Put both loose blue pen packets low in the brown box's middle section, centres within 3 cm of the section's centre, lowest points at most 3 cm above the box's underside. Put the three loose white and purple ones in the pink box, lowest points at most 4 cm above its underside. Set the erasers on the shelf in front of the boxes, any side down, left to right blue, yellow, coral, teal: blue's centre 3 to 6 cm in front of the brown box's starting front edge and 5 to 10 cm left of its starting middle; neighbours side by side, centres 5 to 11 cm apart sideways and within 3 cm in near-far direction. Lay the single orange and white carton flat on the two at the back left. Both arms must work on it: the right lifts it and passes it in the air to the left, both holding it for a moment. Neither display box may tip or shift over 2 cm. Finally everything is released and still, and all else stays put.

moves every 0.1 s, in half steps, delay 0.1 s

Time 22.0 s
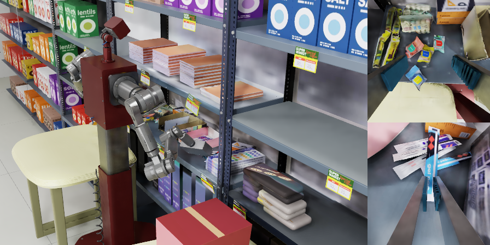C522 R534766777552571548578483439009e483725679 L435736909546583532559498419074e356719893

R497504498502502504495
R492492497502502504505
R488482497
R487478494
R489476495
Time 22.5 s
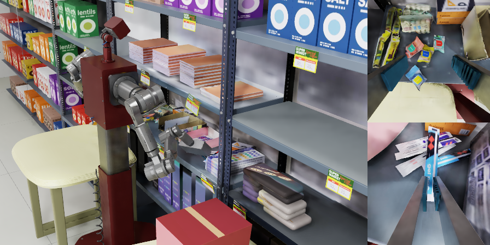C522 R532765776551572547577485438009e483725679 L435736909546583532559498419074e356719893

R491478496
R494488498
hold
hold
hold
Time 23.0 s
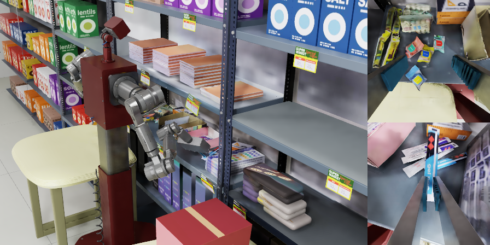C522 R530761775551572547577486438009e481726681 L435736909546583532559498419074e356719893

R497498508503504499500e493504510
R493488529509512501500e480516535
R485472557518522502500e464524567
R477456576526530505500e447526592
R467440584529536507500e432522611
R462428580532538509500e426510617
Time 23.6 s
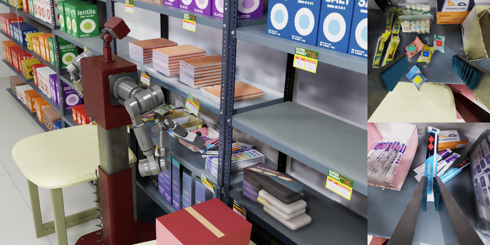C522 R525752790560565546561501421006e472730697 L435736909546583532559498419074e356719893

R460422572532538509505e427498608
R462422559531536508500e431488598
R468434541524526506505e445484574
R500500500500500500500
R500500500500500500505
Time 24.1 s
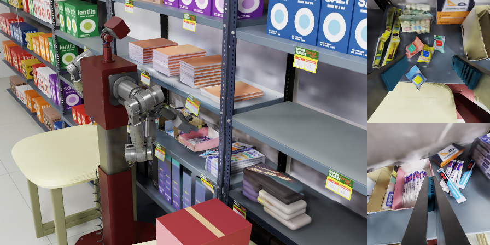C522 R518737803567559545540521411000e458729718 L435736909546583532559498419074e356719893

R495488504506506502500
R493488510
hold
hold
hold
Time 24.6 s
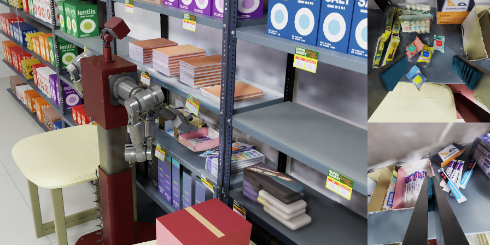C522 R518736803567559545539523411000e457729718 L435736909546583532559498419074e356719893

R500500500500500500530
R500500500500500500530
R500500500499500502511
R500500500
hold
hold
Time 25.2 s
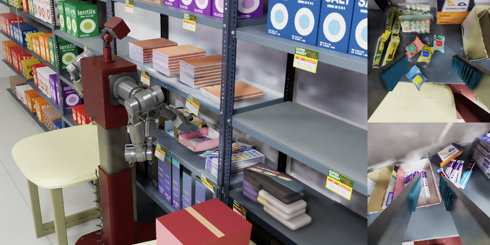C522 R518736803567559544539523411030e458730715 L435736909546583532559498419074e356719893

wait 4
R504512493497496498500e503504485
R517542478490486493500e512512446
R527572455483472489500e521518402
R530584436479464484500e527512370
R524576430479464484500e527500367
R517558434483468486500e520490384
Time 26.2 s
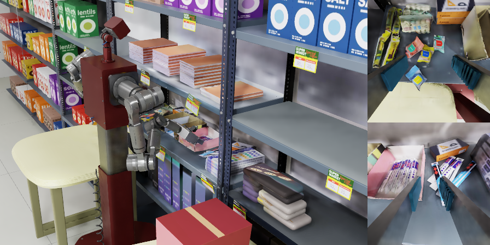C522 R523753791561559552562504422030e462732697 L435736909546583532559498419074e356719893

R508532458491480492500e512490427
R502512482497492498500e504494472
R501502496
hold
hold
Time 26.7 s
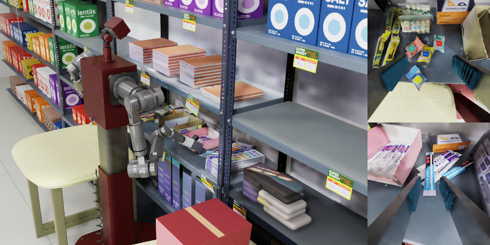C522 R525757785558560555569499428030e464730684 L435736909546583532559498419074e356719893

hold
R504514505e497500501
R511542512503502499500e496500499
R511548512e497500498
R504524505e499500497
hold
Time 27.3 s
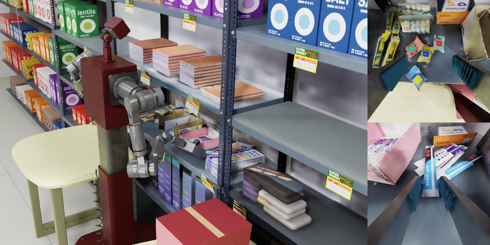C522 R526765787559559555569499427030e464730684 L435736909546583532559498419074e356719893

hold
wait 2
R501500498501500498495
R500500500501500498495
R500500500500500500490
R500500500500500500490
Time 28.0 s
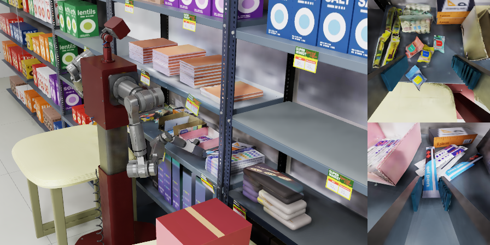C522 R526764787559558556569500427024e464730684 L435736909546583532559498419074e356719893

R500500500500500500490
R500500500500500500491
R500500500500500500493
R500500500500500500494
R500500500500500500495
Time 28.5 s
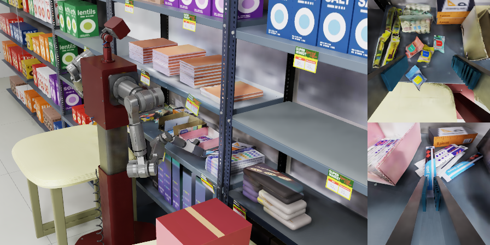C522 R526764787559558556569500427009e464730684 L435736909546583532559498419074e356719893

R500500500500500500495
R500500500500500500495
R500500500500500500505
R497488498
R491478496
R489476495
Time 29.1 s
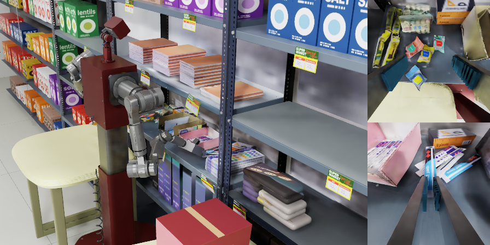C522 R526762787560558555569499427009e464730684 L435736909546583532559498419074e356719893

R489476495
R491478496
R495488497
hold
hold
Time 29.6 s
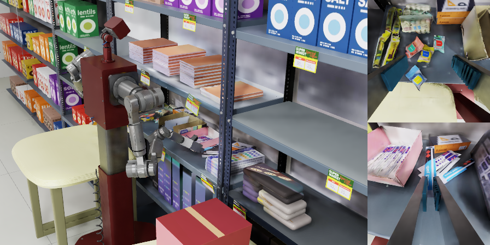C522 R524758786559558556569499427009e463730685 L435736909546583532559498419074e356719893

hold
R502490516503502499500e498504518
R507456552509510497500e495510563
R508410594522520493500e490510615
R504370615528526490500e484500645
R493348613530524491500e483486651
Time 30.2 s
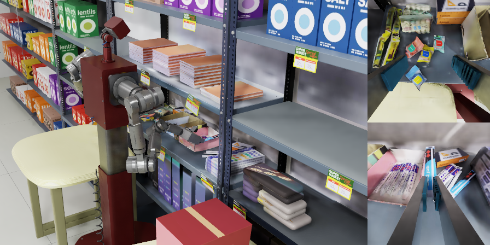C522 R525745799567550554560505420009e461731699 L435736909546583532559498419074e356719893

R486356591529520492500e482476627
R487402553520514494500e486480579
R494460520508506498500e495490530
R501492503
hold
